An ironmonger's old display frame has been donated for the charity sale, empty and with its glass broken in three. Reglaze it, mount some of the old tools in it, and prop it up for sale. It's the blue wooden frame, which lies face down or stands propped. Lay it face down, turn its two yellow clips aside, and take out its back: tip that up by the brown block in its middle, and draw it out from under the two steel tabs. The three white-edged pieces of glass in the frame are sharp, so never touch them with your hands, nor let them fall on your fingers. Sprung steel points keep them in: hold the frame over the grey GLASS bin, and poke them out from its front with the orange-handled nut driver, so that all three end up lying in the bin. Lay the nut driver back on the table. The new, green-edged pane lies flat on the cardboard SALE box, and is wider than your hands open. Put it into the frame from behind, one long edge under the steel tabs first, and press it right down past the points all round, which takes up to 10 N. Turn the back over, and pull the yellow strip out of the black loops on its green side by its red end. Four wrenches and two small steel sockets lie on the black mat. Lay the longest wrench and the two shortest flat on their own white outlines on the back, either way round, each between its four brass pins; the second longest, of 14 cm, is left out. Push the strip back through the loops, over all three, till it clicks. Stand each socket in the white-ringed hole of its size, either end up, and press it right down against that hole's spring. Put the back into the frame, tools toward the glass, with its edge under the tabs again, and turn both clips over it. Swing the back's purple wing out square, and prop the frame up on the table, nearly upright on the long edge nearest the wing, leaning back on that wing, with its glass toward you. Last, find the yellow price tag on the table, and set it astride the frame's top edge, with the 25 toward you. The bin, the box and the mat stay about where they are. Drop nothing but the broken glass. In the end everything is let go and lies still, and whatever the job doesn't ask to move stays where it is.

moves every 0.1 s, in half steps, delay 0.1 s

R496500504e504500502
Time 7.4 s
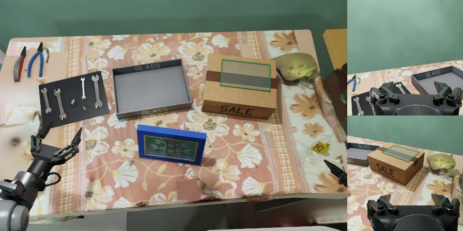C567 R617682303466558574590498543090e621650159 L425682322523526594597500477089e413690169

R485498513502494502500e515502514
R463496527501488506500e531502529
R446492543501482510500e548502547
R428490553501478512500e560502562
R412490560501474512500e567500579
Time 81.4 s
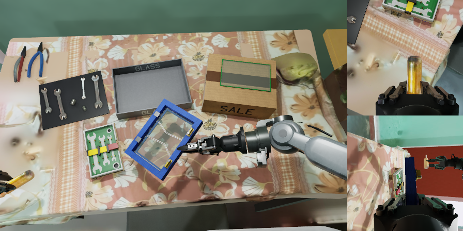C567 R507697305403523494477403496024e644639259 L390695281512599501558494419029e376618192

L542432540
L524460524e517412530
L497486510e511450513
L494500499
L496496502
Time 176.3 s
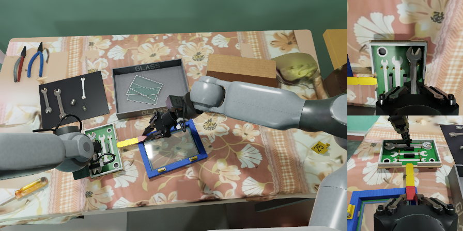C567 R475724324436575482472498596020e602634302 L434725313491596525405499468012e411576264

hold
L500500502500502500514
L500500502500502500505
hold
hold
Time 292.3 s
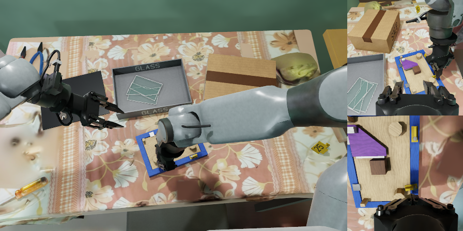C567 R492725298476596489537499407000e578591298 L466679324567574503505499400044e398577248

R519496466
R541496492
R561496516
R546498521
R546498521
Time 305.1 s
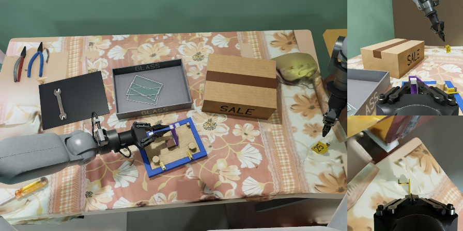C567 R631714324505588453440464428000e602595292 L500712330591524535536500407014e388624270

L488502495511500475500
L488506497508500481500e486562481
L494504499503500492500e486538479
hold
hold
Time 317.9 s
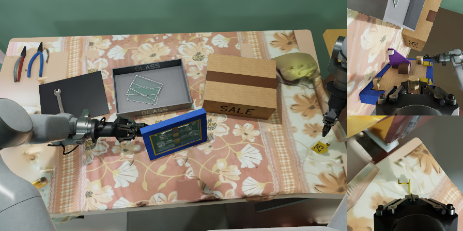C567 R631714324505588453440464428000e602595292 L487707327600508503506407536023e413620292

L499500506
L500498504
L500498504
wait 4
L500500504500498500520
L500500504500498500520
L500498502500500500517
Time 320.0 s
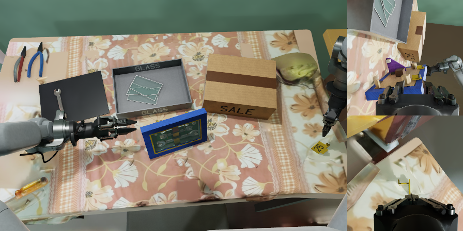C567 R631714324505588453440464428000e602595292 L472700327596518520514403518041e398608276

L463440492529488515500e440454392
L482456496518492506500
L500476498506498499500
L504492498
L502492500
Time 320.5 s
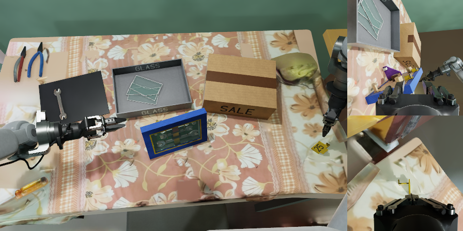C567 R631714324505588453440464428000e602595292 L465692326593523529522403505041e390599261

L504492500
L504492500
L502492500
L502492500
L504492500
L504492500
L502492500
L502492500
L504492500
L504492500
L502492500
L502492500
L504492500
L504492500
L502492500
L502492500
L504492500
L504492500
L502492500
L502492500
L504492500
R501514494500500500524 L504492500
R503526486500502500524 L502492500
R502532480500502500520e538514486 L502492500
R502528482500502500505e542514482 L504492500
R493524489 L504492500
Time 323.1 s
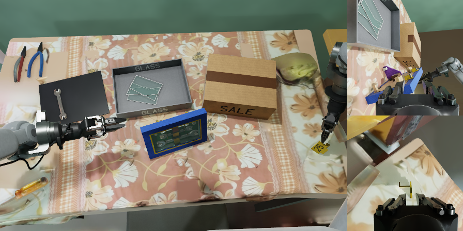C567 R632719321506588453440466428024e604596291 L465692326593523529522403505041e390599260

R499512494 L502492500
R501512492 L502492500
R501512494e521510492 L504492500
R499512492e523512492 L504492500
R497512494 L502492500
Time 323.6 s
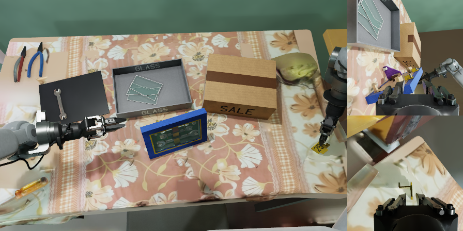C567 R632722320506588453440466428024e609598289 L465692326593523529522403505041e390599260

R499512492 L502492500
R501512492 L504492500
R501510494 L504492500
R500506496 L502492500
R500504498 L502492500
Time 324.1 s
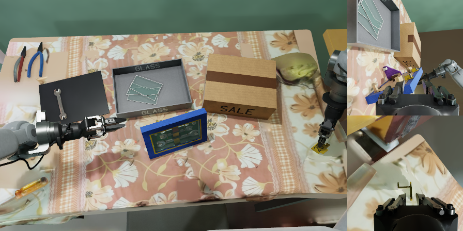C567 R632724319505588453440465428024e610599289 L465692326593523529522403505041e390599260

L504492500
L504492500
L502492500
L502492500
L504492500
L504492500
L502492500
L502492500
L504492500
L504492500
L502492500
L502492500
L504492500
L504492500
L502492500
L502492500
L504492500
L504492500
L502492500
L502492500
L504492500
L504492500
L502492500
R500500500500500500477 L502492500
R500500500500500500477 L504492500
R500500500500500500485 L504492500
L502492500
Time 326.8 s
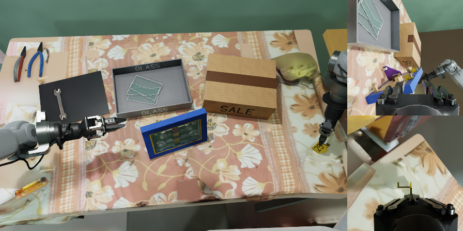C567 R632724319505588453440465428003e611599288 L465692326593523529522403505041e390599260

L502492500
L504492500
L504492500
L504492500
L502492500
L502492500
R500484500 L502494500
R500468500 L504494500
R486434503503498514498 L502494500
R471410505505494527498 L502494500
R485438507506496517498 L502494500
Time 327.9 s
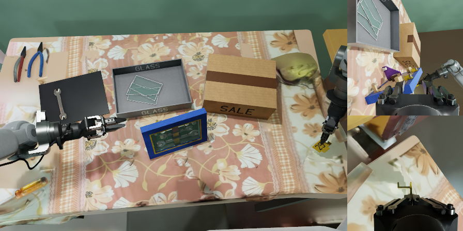C567 R629716319499588453443461427004e611595286 L465691326593523529522403505041e390599260

R500478502 L502494500
R502498496 L502494500
L502496500
hold
hold
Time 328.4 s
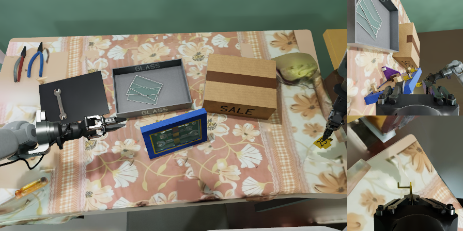C567 R628711319496589455446460426004e613592282 L466691326593522529522402504041e390599260

hold
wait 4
R470490501501502508498
R441480504502502516498
R425474507504500522498
R449482505503500514498
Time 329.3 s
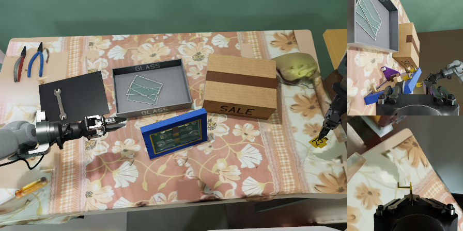C567 R621708319489589456448457426004e614590281 L466691326593522529521402504041e390599260

R449482505503500514498
R435478504504502519498
R425474507506502523498
R449482503503500514498
R449482503503500514498
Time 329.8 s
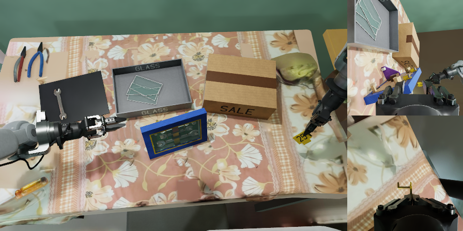C567 R608703321476588459454452425004e616588277 L466691326593522529521402504041e390599260

R435478506504500519498
R425472507504502522498
R449482503503500514498
R449482503503500514498
R435478504504502519498
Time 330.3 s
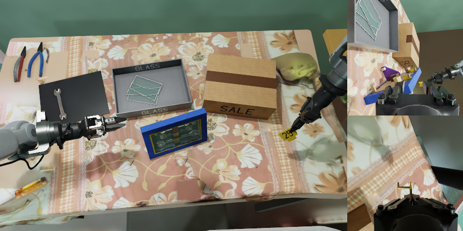C567 R594698321464585461461448424004e618588275 L466691326593522529521402504041e390599260

R425472505504502520498e497490494
R451482503503500514498e490488499
R455484504503500512498
R439480504504500517498
R425474505504500520498
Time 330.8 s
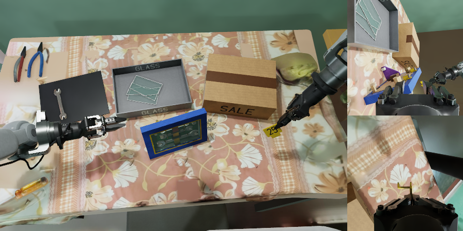C567 R580694323452580464468445423004e618587274 L466691326593522529521402504041e390599260

R449480503503500514498
R451482503503500514498
R437478504504502519498
R425474503504500520498e502500500
R450482501503500514498e498498502
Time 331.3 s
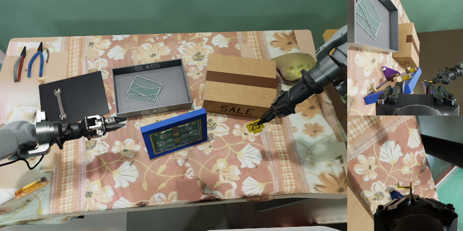C567 R565688324440572467476443421004e620588273 L466691326593522529521402504041e390599260

R449484503503500512498
R435480504502500516498
R425476503504498522498
R452486501503498514498
R450488501501498514498
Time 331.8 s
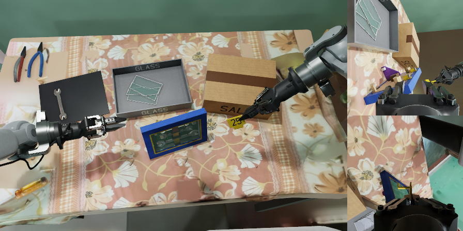C567 R551683325430564468484443419004e620589273 L466691326593522529521402504041e390599260

R433486505502498518498
R423486504504496522498
R450492501503496514498
R447498503501494514498
R433498509502492518498
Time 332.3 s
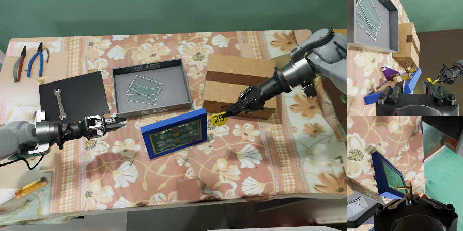C567 R537680326422554468494443418004e619593277 L466691326593522529521402504041e390599260

R421500508502490520498
R447502505501492514498e491532529
R447508505501490514498e484540537
R437512512502488518498
R431516511502486518498
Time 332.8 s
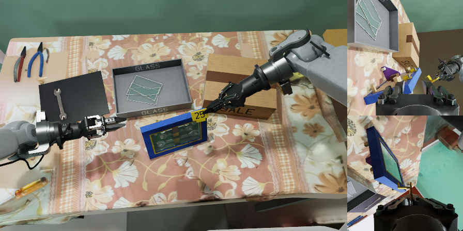C567 R523680329417543463509446416004e615600286 L466691326593522529521402504041e390599260

R451514505501490512498
R459512504501492510498
R461508506501492510498
R459508506501492508498
R465508505501492508498e484536523
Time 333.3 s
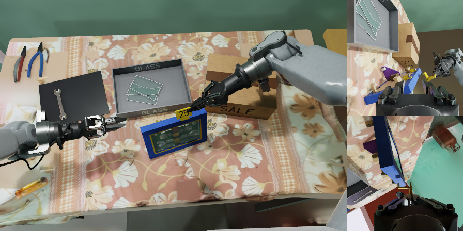C567 R512683331417535457522449417004e608608294 L466691326593522529521402504041e390599260

R474506501499494508498e490536517
R478506502499496506498
R482504502
R482500502500496504498
R484500500
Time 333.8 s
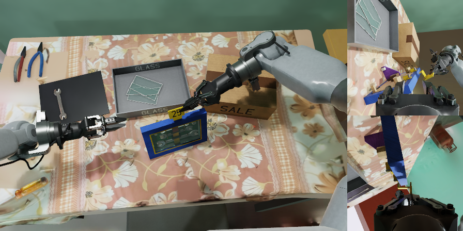C567 R507685332417531454527451417004e605614298 L466691326593522529521402504041e390599260

R486502501500498504498e497520506
R486500501502498504498e499522506
R488500503
R494500501
R496500502
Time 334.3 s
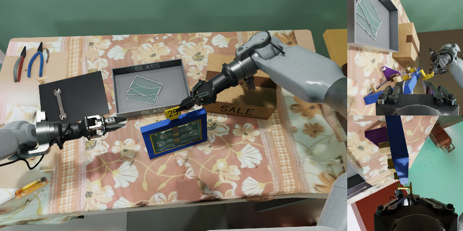C567 R505685332417530453530452418004e604617299 L466691326593522529521402504041e390599260

R496500500
hold
R496500500
R496500500
R496500500
R496498500
R496498500
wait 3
R498504498
R498508498
R500512498
R500512498
R502510500
R502510498e504516500
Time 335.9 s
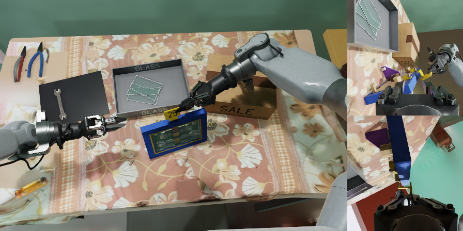C567 R504687332417529453530452418004e604618300 L466691326593522529521402504041e390599260

R502510498e506518501
R502508498
R502508498
R502506498
R504504496
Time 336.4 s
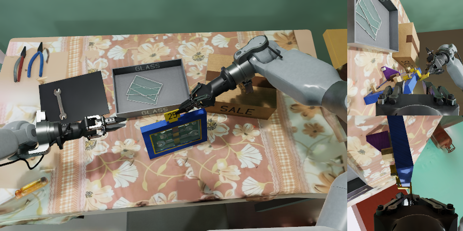C567 R504689332417530453530452418004e604620300 L466691326593522529521402504041e390599260

R505502494
R505500492
R505500492506498503498
R507502495510498505498e521508490
R507504495512500505498e525508486
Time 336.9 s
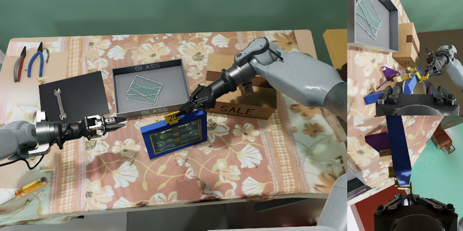C567 R504689330417530453531454417004e606620299 L466691326593522529521402504041e390599260

R505504494515502508498
R505504494516502506498
R504502496514500505498
R504502498510500505498
R504504498506500503498
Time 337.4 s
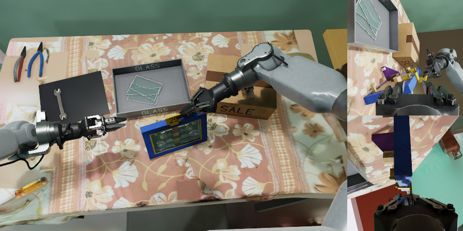C567 R505691329416532456533466412004e610621296 L466691326593522529521402504041e390599260

R502502498
hold
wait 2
R502500500500500500540
R502500500500500500540
R502500500500500500533
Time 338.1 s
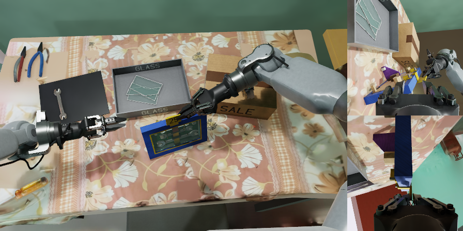C567 R505691329415532457533468411019e611621296 L466691326593522529521402504041e390599260

R502500500500500500513
hold
hold
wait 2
R531476513500504500500
R560452528500508500500
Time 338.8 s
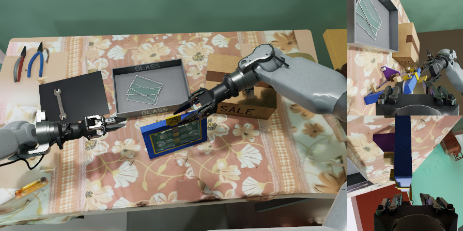C567 R506691329415532457533467411042e612620295 L466691326593522529521402504041e390599260

R573426533502520500500
R568412527502528500500
R543438512500520502500
R518474504500508502500
hold
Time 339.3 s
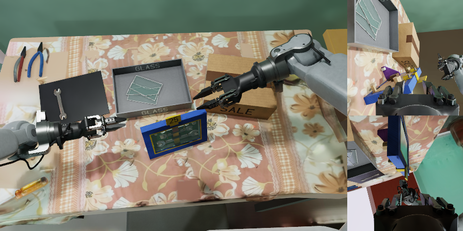C567 R519676334410531469520468407042e624614284 L466691326593522529521402504041e390599260

hold
hold
hold
hold
hold
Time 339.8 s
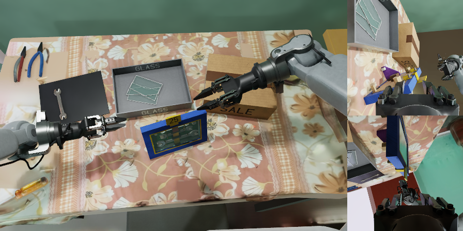C567 R519676334410532470520468408042e624614284 L466691326593522529521402504041e390599260

hold
hold
hold
hold
hold
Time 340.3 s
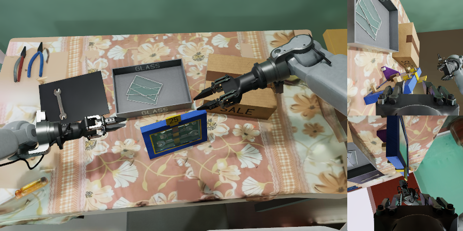C567 R519676334410532470520468408042e624614284 L466691326593522529521402504041e390599260

hold
hold
hold
hold
hold
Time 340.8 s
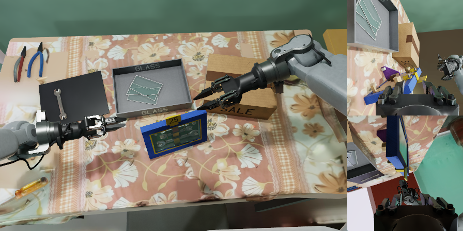C567 R519676334410532470520468408042e624614284 L466691326593522529521402504041e390599260

done
